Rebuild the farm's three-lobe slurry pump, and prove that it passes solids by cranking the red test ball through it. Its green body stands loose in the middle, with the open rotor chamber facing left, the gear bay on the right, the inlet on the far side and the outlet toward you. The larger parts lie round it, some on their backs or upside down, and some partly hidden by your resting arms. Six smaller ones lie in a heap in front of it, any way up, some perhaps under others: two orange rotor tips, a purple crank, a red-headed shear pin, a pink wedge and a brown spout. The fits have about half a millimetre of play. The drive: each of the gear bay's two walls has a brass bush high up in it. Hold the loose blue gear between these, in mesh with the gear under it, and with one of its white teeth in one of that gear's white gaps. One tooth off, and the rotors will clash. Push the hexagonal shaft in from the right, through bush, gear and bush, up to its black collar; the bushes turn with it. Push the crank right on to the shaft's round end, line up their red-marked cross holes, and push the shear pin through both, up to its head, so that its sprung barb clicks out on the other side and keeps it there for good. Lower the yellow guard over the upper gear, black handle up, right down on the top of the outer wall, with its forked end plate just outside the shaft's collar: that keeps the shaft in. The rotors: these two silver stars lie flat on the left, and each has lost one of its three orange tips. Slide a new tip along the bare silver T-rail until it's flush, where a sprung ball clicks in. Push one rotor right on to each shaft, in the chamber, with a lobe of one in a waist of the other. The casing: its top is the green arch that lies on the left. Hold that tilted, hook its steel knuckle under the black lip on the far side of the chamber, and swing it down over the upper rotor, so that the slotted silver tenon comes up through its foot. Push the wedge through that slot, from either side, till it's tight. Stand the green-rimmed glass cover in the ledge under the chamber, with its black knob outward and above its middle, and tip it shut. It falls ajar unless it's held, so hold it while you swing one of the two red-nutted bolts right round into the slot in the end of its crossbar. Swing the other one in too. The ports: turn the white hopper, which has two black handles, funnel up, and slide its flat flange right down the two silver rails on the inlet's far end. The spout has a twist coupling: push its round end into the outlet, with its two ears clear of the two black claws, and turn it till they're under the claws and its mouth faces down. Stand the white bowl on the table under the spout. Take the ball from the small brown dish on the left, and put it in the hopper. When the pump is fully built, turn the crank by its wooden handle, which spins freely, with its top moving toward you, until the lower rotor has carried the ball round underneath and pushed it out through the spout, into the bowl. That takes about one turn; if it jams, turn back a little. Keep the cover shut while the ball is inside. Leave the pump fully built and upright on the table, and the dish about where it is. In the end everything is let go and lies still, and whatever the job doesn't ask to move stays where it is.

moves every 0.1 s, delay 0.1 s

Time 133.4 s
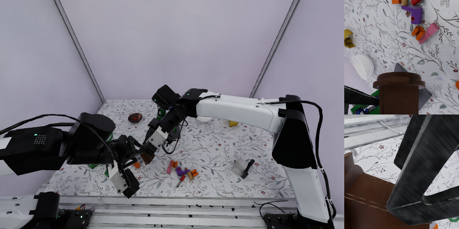C542 R472603317432569474427442537029 L471599307559572537432569475055

L505503507
L504504507
L504506507
L504508508
L503507507
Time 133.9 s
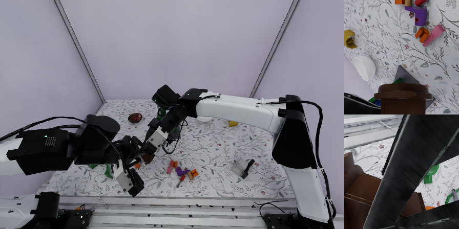C542 R472603317432569474427442537029 L474601308560571537433570475055

L501505506
L500502505
L499501504
L498501504
L498502504
